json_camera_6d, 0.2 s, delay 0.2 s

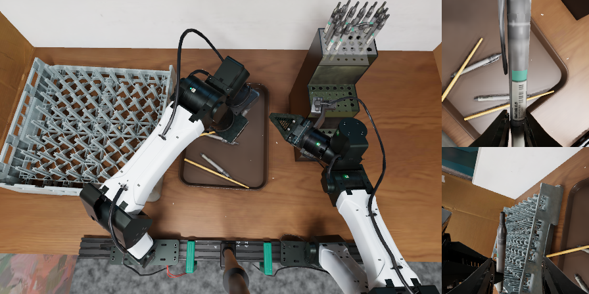R 138 -70 690, -75 -53 39, 39 12 91, 33. L 28 -50 703, 29 15 95, 73 60 -32, 10. Camera 906, -1 -34 -94
{"right": {"position": [0.138, -0.070, 0.690], "rotation": [0.536, -0.837, -0.115, 0.389, 0.124, 0.913], "gripper": 0.033}, "left": {"position": [0.028, -0.050, 0.703], "rotation": [0.614, -0.786, -0.063, 0.734, 0.599, -0.319], "gripper": 0.010}}

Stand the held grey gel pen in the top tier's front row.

{"right": {"position": [0.102, -0.076, 0.699], "rotation": [0.547, -0.837, -0.009, 0.304, 0.189, 0.934], "gripper": 0.033}, "left": {"position": [0.029, -0.049, 0.705], "rotation": [0.622, -0.781, -0.058, 0.729, 0.605, -0.321], "gripper": 0.000}}
